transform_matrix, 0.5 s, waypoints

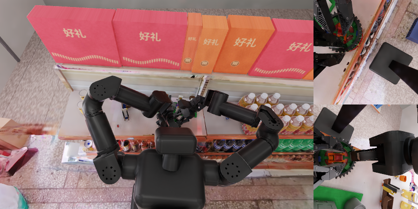R 339 -20 58, -25 62 -74, 93 38 0, 32. L 310 30 53, 1 1 -100, -49 87 0, 14. Camera -167 46 1088, 53 3 -85, 8 -100 1
right matrix: -0.281 0.925 -0.255 0.339 0.687 0.379 0.620 -0.020 0.670 -0.001 -0.742 0.058; gripper: 0.032
left matrix: -0.870 -0.493 0.010 0.310 -0.493 0.870 0.008 0.030 -0.012 0.003 -1.000 0.053; gripper: 0.014

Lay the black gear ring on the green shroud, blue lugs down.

right matrix: -0.280 0.925 -0.256 0.335 0.687 0.379 0.620 -0.012 0.670 -0.003 -0.742 0.048; gripper: 0.033
left matrix: -0.870 -0.493 0.010 0.310 -0.493 0.870 0.008 0.030 -0.013 0.002 -1.000 0.052; gripper: 0.000
